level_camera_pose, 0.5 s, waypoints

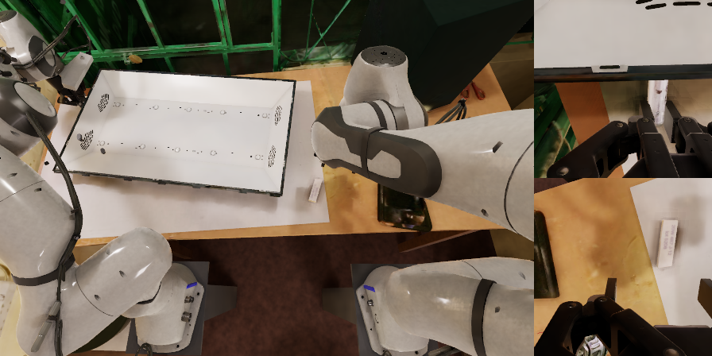R 164 681 305, -2 99 -12, -96 1 26, 78. L -707 814 638, -4 100 -3, -16 -3 -99, 18. Camera 833, -4 93 38, 100 4 0
R541670326498599488404501526078 L323703410496600497484497401018

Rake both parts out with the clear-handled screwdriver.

R531689323494597478405500530053 L323702385499600500482500402000
